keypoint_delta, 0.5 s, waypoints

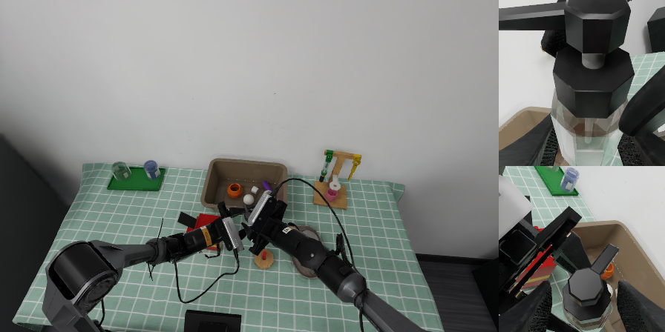R 14 631 360, -57 47 68, 52 -44 74, 50. L 17 682 387, 88 10 47, 41 35 -84, 40. Camera 872, 1 76 65, 100 -1 0

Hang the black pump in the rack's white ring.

R500500500526479537475522464 L500500500484485534517514467
